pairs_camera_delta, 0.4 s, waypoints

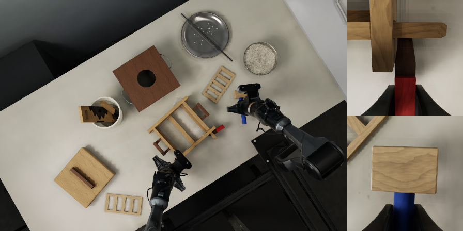R 270 -44 1298, -15 -15 98, 98 -11 13, 16. L -9 214 1277, 10 2 100, 67 74 -8, 16. Camera 1331, 0 -10 -100

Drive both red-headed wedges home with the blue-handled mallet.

R: position x=-2 y=-1 z=-2 rotation rx=+0.3 ry=-0.4 rz=+0.4 grip=-10 | L: position x=+0 y=-2 z=+1 rotation rx=+0.9 ry=+0.1 rz=-0.4 grip=-16
